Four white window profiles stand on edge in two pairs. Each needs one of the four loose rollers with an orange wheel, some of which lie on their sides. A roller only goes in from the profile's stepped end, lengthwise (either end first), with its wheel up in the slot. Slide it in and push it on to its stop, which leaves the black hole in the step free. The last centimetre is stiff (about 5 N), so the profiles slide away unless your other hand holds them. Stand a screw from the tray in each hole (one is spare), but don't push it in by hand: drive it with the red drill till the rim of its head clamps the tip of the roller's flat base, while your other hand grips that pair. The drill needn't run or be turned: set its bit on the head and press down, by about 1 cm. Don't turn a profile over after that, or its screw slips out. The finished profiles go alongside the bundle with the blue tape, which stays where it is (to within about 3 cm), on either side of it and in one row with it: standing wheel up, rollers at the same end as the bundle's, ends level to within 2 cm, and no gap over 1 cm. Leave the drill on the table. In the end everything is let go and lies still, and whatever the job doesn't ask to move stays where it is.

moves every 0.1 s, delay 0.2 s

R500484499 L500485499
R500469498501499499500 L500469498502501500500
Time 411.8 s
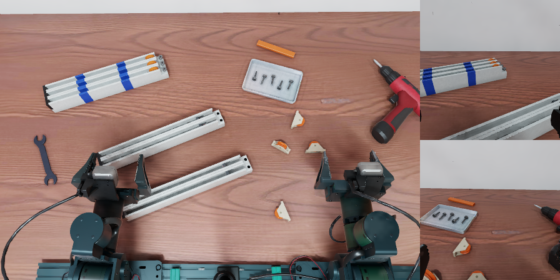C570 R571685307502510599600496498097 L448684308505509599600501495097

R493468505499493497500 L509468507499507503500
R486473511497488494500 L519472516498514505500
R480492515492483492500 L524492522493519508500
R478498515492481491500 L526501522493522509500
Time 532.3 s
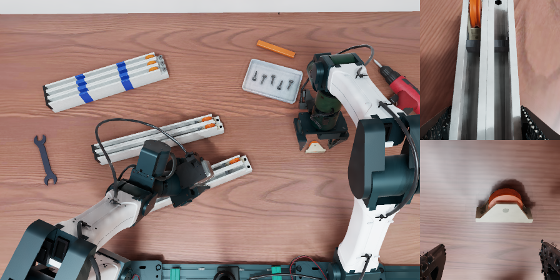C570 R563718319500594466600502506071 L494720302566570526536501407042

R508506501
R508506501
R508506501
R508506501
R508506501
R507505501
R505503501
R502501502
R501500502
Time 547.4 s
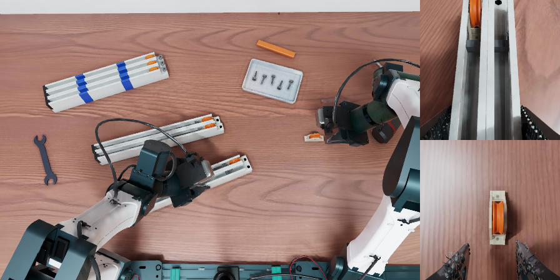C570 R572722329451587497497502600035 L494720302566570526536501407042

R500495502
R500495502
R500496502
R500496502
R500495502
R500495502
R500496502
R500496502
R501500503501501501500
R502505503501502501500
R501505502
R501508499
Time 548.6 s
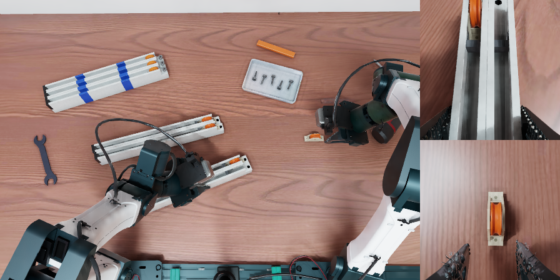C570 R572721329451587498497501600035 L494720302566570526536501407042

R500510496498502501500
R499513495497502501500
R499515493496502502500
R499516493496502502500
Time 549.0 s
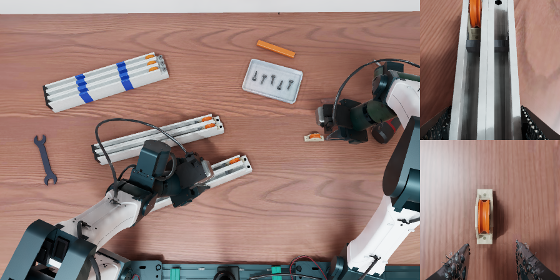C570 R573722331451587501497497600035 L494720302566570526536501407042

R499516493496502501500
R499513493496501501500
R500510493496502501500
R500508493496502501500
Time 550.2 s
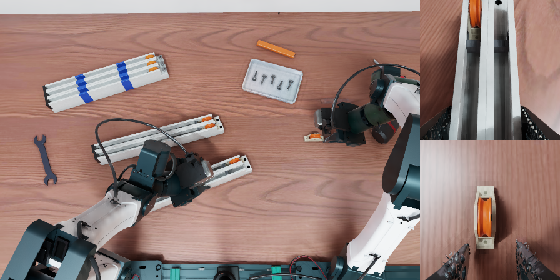C570 R572726331451587501497498600035 L494720302566570526536501407042

R500502498
hold
hold
hold
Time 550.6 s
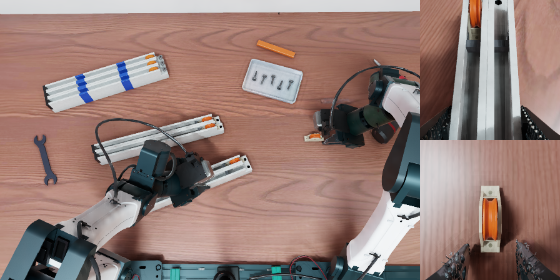C570 R572727330451587499498500600035 L494720302566570526536501407042

hold
R500500499
R501500498500501500500
R501499498
R501499498
R501499498
R501499499
R502499498
R502499498
R502499499
R502499499
R502499499
R502499499
R502499499
R502499499
R502499499
R502499499
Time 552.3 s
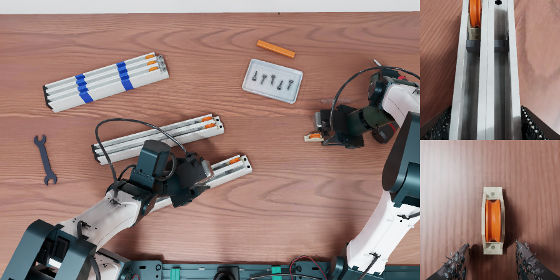C570 R572727330450586499498500600035 L494720302566570526536501407042

R502499499
R500500500
R499500501500499500500
R501500500500500499500
R503499500
R502499500
R502499500
R502499501
R502499500
R503499500
R502499500
R502499501
R502499501
R502499501
R502499501
R502499501
R502499501
R502499500
R501500500
R499500500500500500500
R501499499
R502499500500500499500
R502499500
R502499501
R502499500
R502499500
R502499500
R502499500
R502499500
R502499500
R502499500
R502499500
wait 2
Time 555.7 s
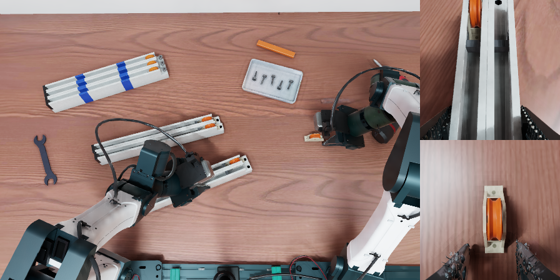C570 R572727329450586499499501600035 L494720302566570526536501407042

hold
hold
R499499501501500500465
R499499501501500500465
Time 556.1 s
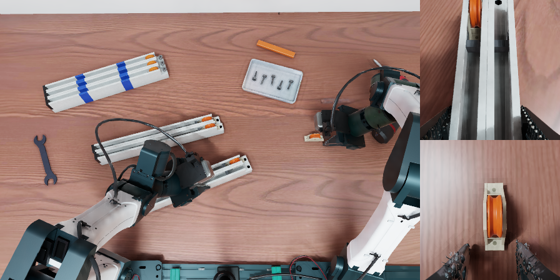C570 R573727329450587499499501600035 L494720302566570526536501407042

R498499500500500501488
R498499500500500501488
R498499501500500501488
R499482506503500501490
R500465511505499500490
R488459506505496500490
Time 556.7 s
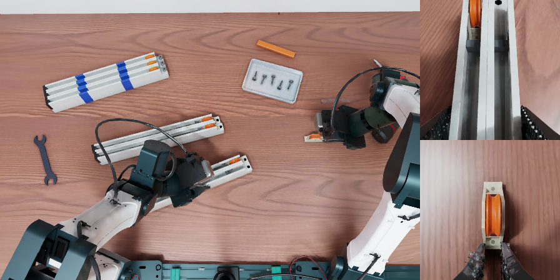C570 R573727329451587499499501600013 L494720302566570526536501407042

R478461503506493501490
R476473498504493502490
R467483493502491502490
R462488488501489502490
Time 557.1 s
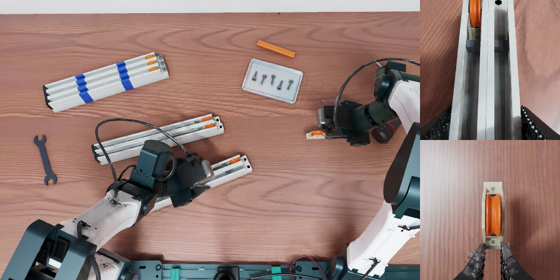C570 R571718328452588499497499600013 L494720302566570526536501407042

R455489481499487503490
R465491484498490503490
R465491485499490503490
R461491485499489503490
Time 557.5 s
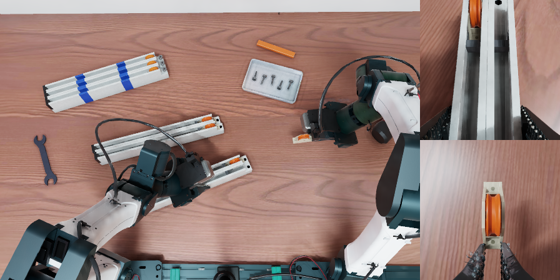C570 R561714324452588494485498599013 L494720302566570526536501407042

R455490483500487503490
R455492484499488503490
R459495485499491503490
R464497487498493503490
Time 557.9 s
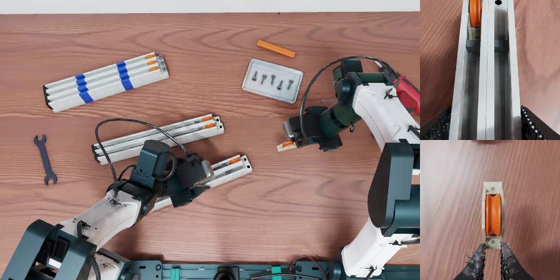C570 R550712320454588489473498596013 L494720302566570526536501407042

R475498491498496503490
R479501494498497503490
R480504494499498503490
R479505494499497503490
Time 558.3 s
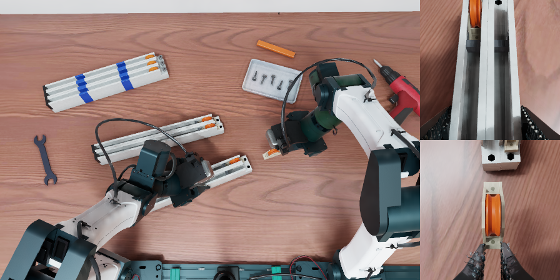C570 R542712316455588483465500594013 L494720302566570526536501407042

R480505493498498503490
R482504495498498503490
R485505495498499503490
R486507496498499503490
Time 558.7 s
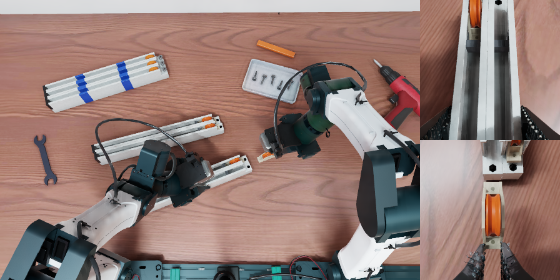C570 R539714315456588483463500593013 L494720302566570526536501407042

R487508495497499503490
R487508495497499504490
R488507496497499504490
R489505496497499503490
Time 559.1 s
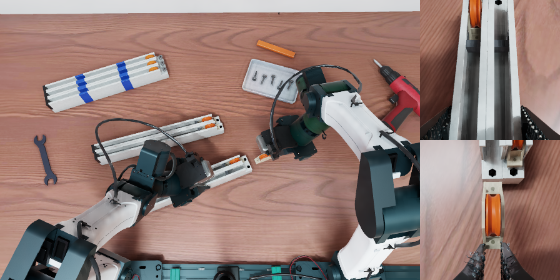C570 R537715315456588483463499593013 L494720302566570526536501407042

R489504496497499503490
R489504496497499503490
R490504496497499503490
R490504496497499504490
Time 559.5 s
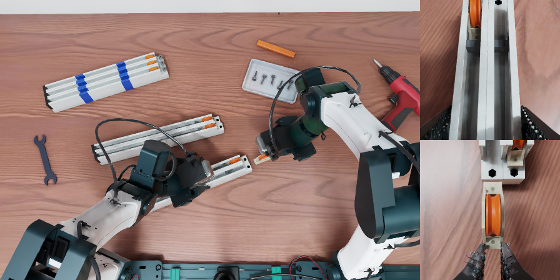C570 R537716315456588483463499593013 L494720302566570526536501407042

R490504496497499504490
R490503497497499504490
R490503497497499504490
R490503497497499504490
R490503497497499504490
R490503497497499504490
R490503497497499504490
R491503497497499503490
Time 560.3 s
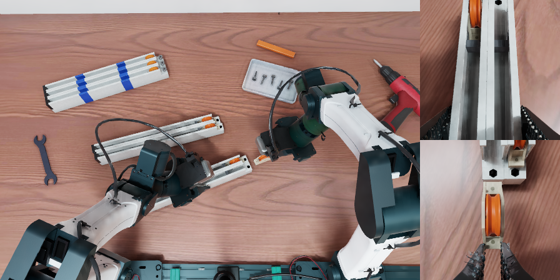C570 R537716315456588483463499593013 L494720302566570526536501407042

R493503498498500502490
R496501500
R497501500
R498501499
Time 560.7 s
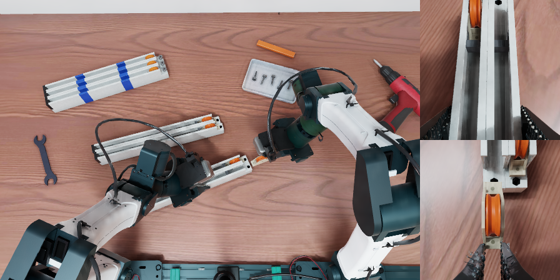C570 R535716314454587481462500593013 L494720302566570526536501407042

R498501499
R498501499
R498501499
R498501499
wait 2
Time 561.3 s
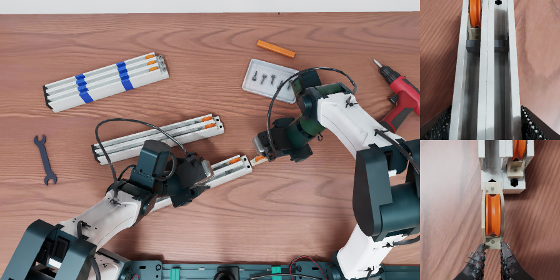C570 R535716314454587482463500593013 L494720302566570526536501407042

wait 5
R497502499
R494505499500499499490
R495506498
R498507499
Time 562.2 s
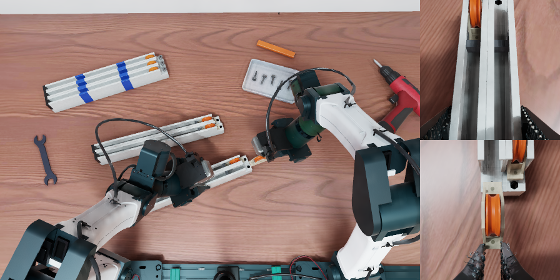C570 R534717314453586481463500593013 L494720302566570526536501407042

R501508500
R501508500
R499506498
R497503498
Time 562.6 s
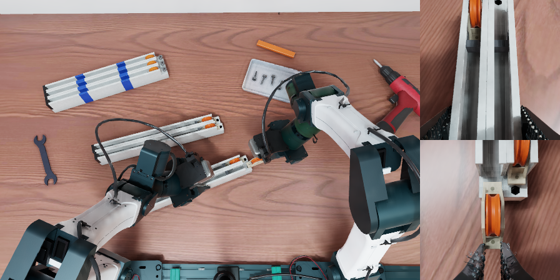C570 R533719314454586481462500592013 L494720302566570526536501407042

R495501498
R495500498
R495500498
R495500498
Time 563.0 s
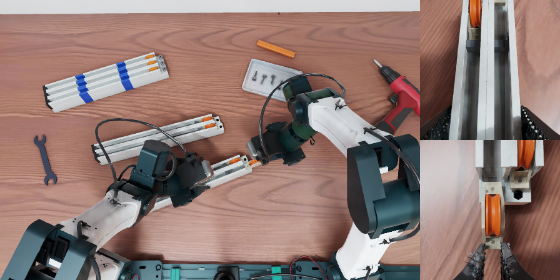C570 R531721313454587480462500592013 L494720302566570526536501407042

R497499499
R499498499
R500498501
R500498501
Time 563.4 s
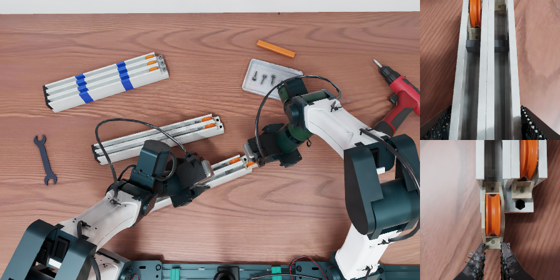C570 R530721312454587480462501592013 L494720302566570526536501407042

R500498501
R500498501
R500498501
R501498501
R501498501
R501498501
R501498501
R501498501
R501498501
R498498499
R495498499
R492499497
R490499496
R489499494
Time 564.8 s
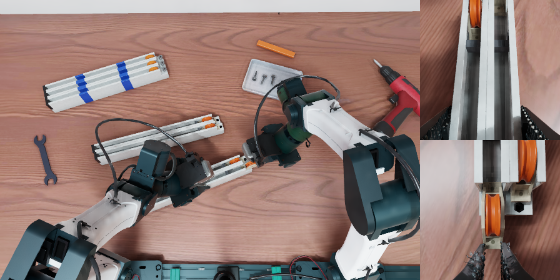C570 R529721312454587480462501592013 L494720302566570526536501407042

R488499494
R487500493
R488500493
R489500494
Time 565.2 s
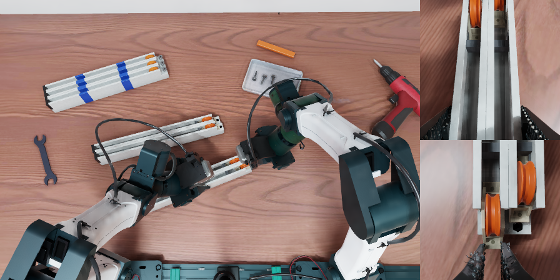C570 R525721311454587481461500592013 L494720302566570526536501407042

R489500494
R490500495
R488500495
R486500494
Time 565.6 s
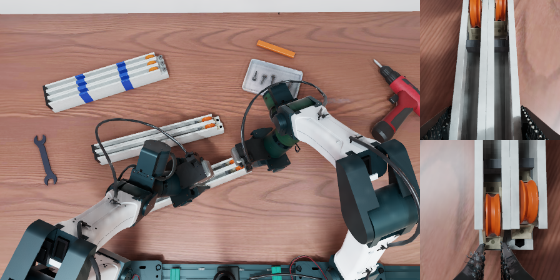C570 R523721309455587481462500593013 L494720302566570526536501407042

R486500494
R490500495
R490500496
R490501496
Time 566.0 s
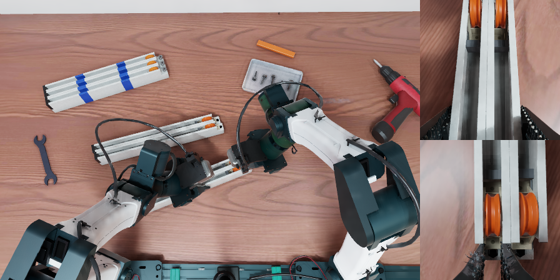C570 R521721309456588482463501593013 L494720302566570526536501407042

R490501496
R490501496
R490501496
R490501496
R490501496
R490501496
R490501496
R490501496
R490501496
R490501496
R490501496
R495500498
R501500500500500500490
R501499501500500500514
R500499500500500501508
R500499501500500501505
R500499501
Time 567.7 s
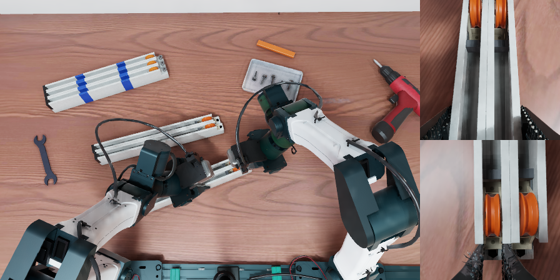C570 R521721309456588482463501593018 L494720302566570526536501407042

hold
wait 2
R503483507503500502500
R506466513506501502500
R507460525508508504500
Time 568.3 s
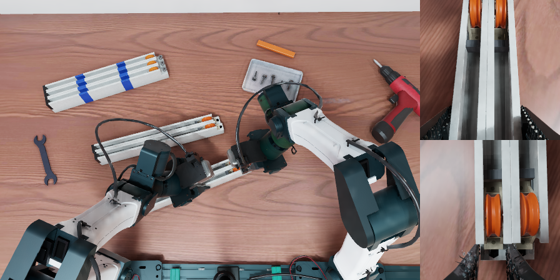C570 R521721309456588482463501593021 L494720302566570526536501407042

R508460538511516506500
R508473537507523505500
R506484533503526504500
R505491527500528504500
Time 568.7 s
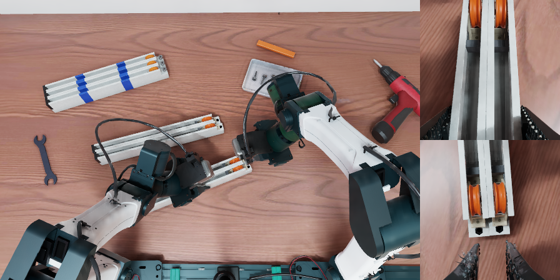C570 R523713314452587491471494596021 L494720302566570526536501407042

R506495522498529504500
R507497520497530504500
R507496522497530503500
R508495523498531503500
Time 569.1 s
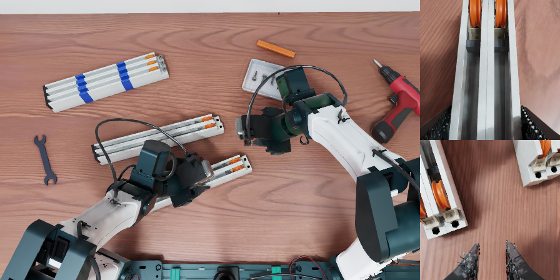C570 R523711324447585507496489599021 L494720302566570526536501407042

R509495524499531503500
R510495524499532502500
R510496524499532502500
R510500523498532502500
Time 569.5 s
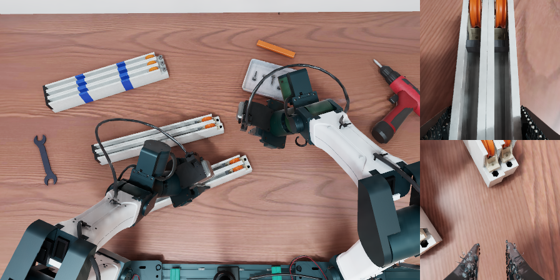C570 R523711331447582523524489596021 L494720302566570526536501407042

R510503522497532502500
R509507521496532501500
R507511521496532501500
R507509524498532501500
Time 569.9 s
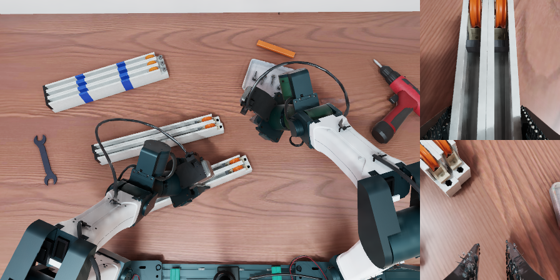C570 R525710339453579538551489585021 L494720302566570526536501407042

R507507527498532502500
R507502529500533502500
R506496534502533503500
R506491537504533503500
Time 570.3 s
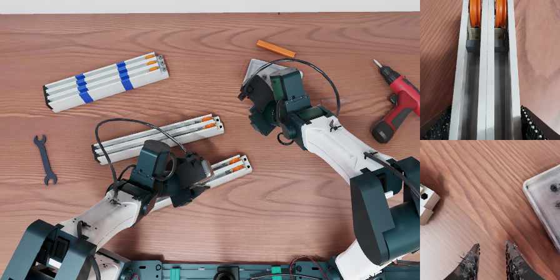C570 R525711345462578550573492568021 L494720302566570526536501407042

R507491537504533503500
R508494534503533503500
R508497533503533503500
R508497533503533502500
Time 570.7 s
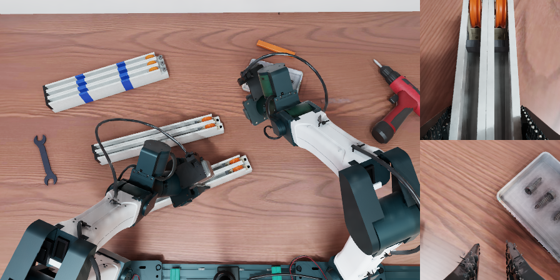C570 R524710353475577559589494545021 L494720302566570526536501407042

R509497532503534502500
R510497533504534502500
R510496534505534502500
R511500534505533502500
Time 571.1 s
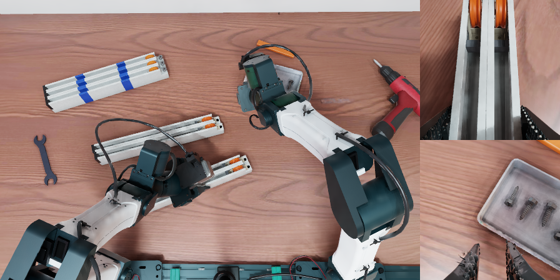C570 R525711361490576564598497519021 L494720302566570526536501407042

R511503533505532501500
R510502524504525500500
R509505519504520499500
R508506515504516499500
